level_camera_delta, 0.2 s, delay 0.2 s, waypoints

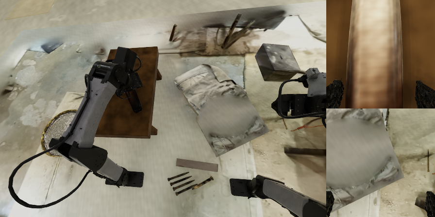R 379 458 206, 1 89 45, 100 2 -6, 94. L -227 502 370, -22 86 45, 91 3 40, 75. Camera 765, -11 89 43, 99 13 0

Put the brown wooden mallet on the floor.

L495500508506500497499
